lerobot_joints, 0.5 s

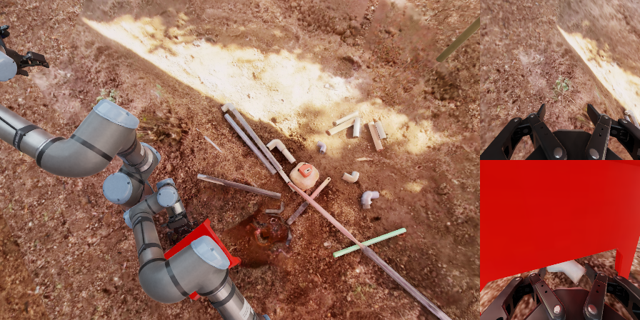R joints -1 -141 -79 -116 102 185, 84 48 20, -22 -89 -39, -97 24 1, 85. L joints 25 -81 -93 -89 70 41, 13 889 428, 27 24 -93, 93 -33 18, 88. Camera 260 -91 1320, 18 25 -95, 81 -58 0
{"right_j1.pos": -1.0, "right_j2.pos": -141.3, "right_j3.pos": -79.4, "right_j4.pos": -115.8, "right_j5.pos": 101.8, "right_j6.pos": 184.6, "right_grip.pos": 97, "left_j1.pos": 24.9, "left_j2.pos": -81.4, "left_j3.pos": -92.7, "left_j4.pos": -89.2, "left_j5.pos": 69.7, "left_j6.pos": 41.4, "left_grip.pos": 100}

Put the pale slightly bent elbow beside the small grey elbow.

{"right_j1.pos": -0.8, "right_j2.pos": -141.8, "right_j3.pos": -79.8, "right_j4.pos": -116.7, "right_j5.pos": 101.8, "right_j6.pos": 184.2, "right_grip.pos": 96, "left_j1.pos": 24.9, "left_j2.pos": -81.4, "left_j3.pos": -92.7, "left_j4.pos": -89.2, "left_j5.pos": 69.7, "left_j6.pos": 41.4, "left_grip.pos": 100}
